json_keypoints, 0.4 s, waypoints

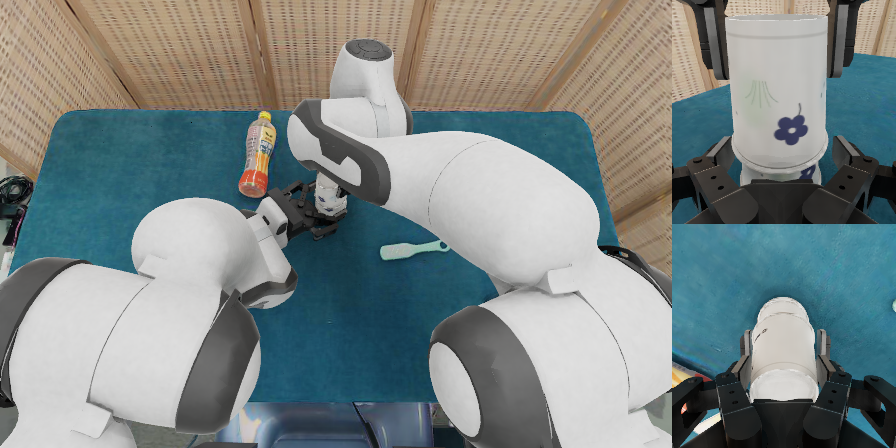R 623 -7 121, -15 17 -97, -77 -64 1, 59. L 619 -6 46, 61 -74 -29, -77 -63 0, 85. Camera 220 -22 889, 37 0 -93, 2 -100 0
{"right": {"points": [640.9, -27.0, 238.3, 653.3, 18.2, 121.1, 592.7, -32.0, 121.7]}, "left": {"points": [546.4, 83.0, 80.2, 578.8, -39.1, 45.5, 659.9, 27.5, 45.7]}}

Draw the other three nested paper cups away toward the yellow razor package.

{"right": {"points": [640.4, -26.6, 238.8, 652.2, 18.5, 121.4, 591.6, -31.8, 122.4]}, "left": {"points": [547.7, 83.6, 76.3, 580.0, -38.2, 40.8, 661.0, 28.4, 41.0]}}
